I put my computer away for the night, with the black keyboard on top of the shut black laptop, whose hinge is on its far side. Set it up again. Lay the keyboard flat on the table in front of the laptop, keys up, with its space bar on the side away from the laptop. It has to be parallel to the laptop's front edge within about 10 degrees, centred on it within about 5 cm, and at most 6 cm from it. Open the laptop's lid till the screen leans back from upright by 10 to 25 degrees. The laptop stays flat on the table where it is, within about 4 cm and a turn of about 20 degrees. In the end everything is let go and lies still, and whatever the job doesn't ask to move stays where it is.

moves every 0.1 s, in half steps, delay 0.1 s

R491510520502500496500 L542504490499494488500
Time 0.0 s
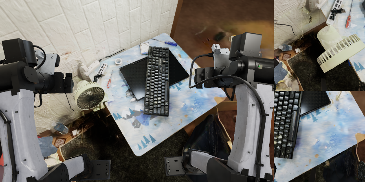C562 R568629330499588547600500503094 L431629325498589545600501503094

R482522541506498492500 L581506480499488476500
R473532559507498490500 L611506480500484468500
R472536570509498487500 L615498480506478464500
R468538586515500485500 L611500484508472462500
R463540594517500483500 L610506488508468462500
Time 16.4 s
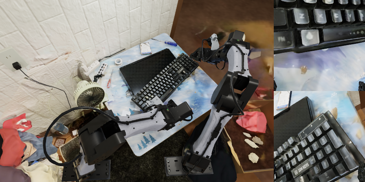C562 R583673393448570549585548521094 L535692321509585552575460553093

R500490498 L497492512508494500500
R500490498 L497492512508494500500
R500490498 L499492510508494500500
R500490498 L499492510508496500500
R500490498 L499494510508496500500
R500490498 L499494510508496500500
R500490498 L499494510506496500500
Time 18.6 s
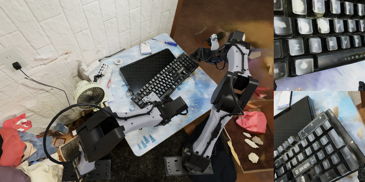C562 R583673393448570549585549521094 L531692329507582556572457554093

R502492500 L442472541504516500500
R502490500 L442470543504520500500
R502490500 L442470545504522502500
R502490500 L442474547504524502500
R502490500 L448470545506528500500
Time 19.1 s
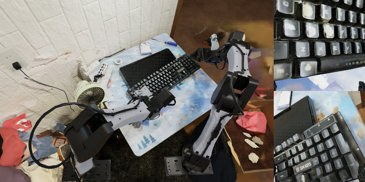C562 R583673393448570549585549521094 L522691336513582555575455549093

R502492500 L452466547508530498500
R502490500 L457464550510532495500
R502492500 L463462552510532495500
R502492500 L469458558512532493500
R502492500 L471454564514532493500
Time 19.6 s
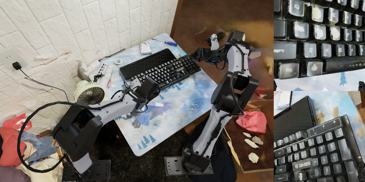C562 R583673393448570549585549521094 L513690344520584551580456540093

R502492500 L471464562512530495500
R502492500 L475470555510528497500
R502492500 L479472549510524499500
R502492500 L484478543510522499500
R502492500 L499484520504520500500
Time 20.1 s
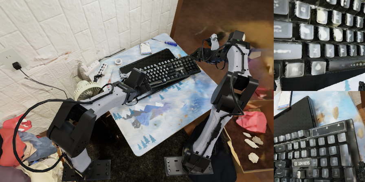C562 R583673393448570549585549521094 L506689350528584547584455531093

R502496500 L504490504502518500500
L513480479496516500500
L520470455488514499500
L502438464490514499500
L487404481494514496500
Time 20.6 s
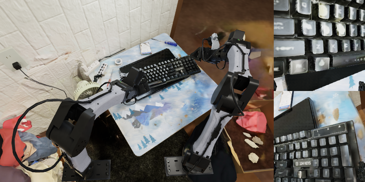C562 R583672393448570549585548521094 L505689348528587542586459528093

L467400518497514490500
L450414545495514488500
L432438570491516486500
L428456580489520487500
L451474565496518492500
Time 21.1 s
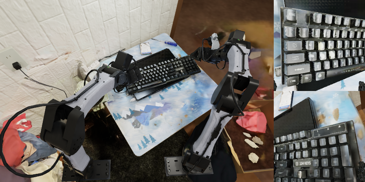C562 R583672393448570549585548521094 L494675360530586542585456529093

L470482542502512498500
L496484508502512498500
L516480499502514496500
L516484497502512494500
L516488497500510494500
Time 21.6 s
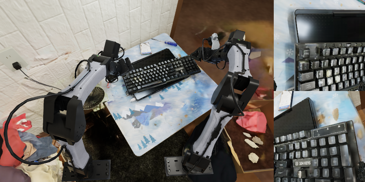C562 R583672393448570549585548521094 L486673368529586542585457529093

L516488495500510494500
L516488495500510494500
L516488495500510494500
L516488495500510494500
L516488495500510494500
L514490497500508494500
L510492497500506496500
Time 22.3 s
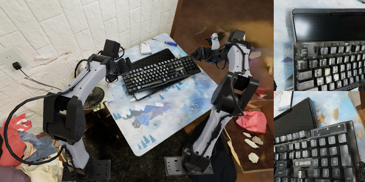C562 R583672393448570549585548521094 L486672368531585542586456527093

L506496498
L504500498
L504498498
L504498500
L504498500
L504498500
hold
L504500498
L504500500
hold
L504500500
R503518524508492502500 L510520499502496498500
R508534548518486503500 L516540501502492498500
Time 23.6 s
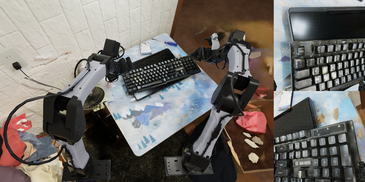C562 R583672393448570549585548521094 L487672368532585541586455526093

R513552557520484505500 L516562499502490498500
R515570559518484503500 L514576501500488500500
R515574551516488499500 L506570508504488500500
R510564548516490497500 L503558514506488500500
R506572530510494495500 L495558510506490500500
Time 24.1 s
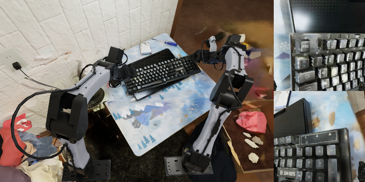C562 R584682398442565549581551529094 L490683365532587538585456528093

R503588518502496496500 L490564507504492502500
R503594510498498496500 L486568501500492504500
R502604504492500496500 L484568499498492504500
R496584502492500492500 L490552501498492504500
R494560504493502490500 L498544498498494506500
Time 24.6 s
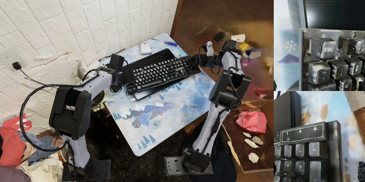C562 R584691399442565548581551529094 L489693364532587536585456530093

R484542505495502490500 L506538500498492506500
R480536503495504490500 L514530505498492506500
R466532500496500492500 L525524511500492504500
R450526497494496496500 L533520514502496502500
R436524493492492498500 L541512512502498498500
